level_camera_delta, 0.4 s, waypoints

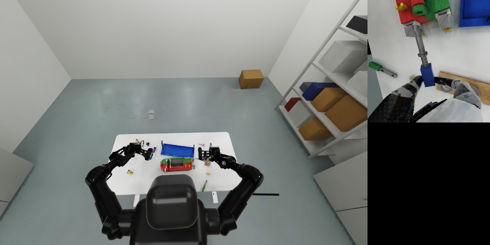R 179 1046 470, -27 93 -26, 14 30 94, 15, tips -1 129 191, -1 166 211, -15 121 160, -37 126 155, -59 132 151. L -249 1058 487, 22 91 -34, 37 24 90, 15, tips 6 110 200, 7 160 212, 18 115 159, 40 119 155, 62 123 151. Camera 1141, 1 77 63, 100 -2 0

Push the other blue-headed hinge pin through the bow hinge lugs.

R500500500500500500485t500499500i500500500 L495480497467456459485
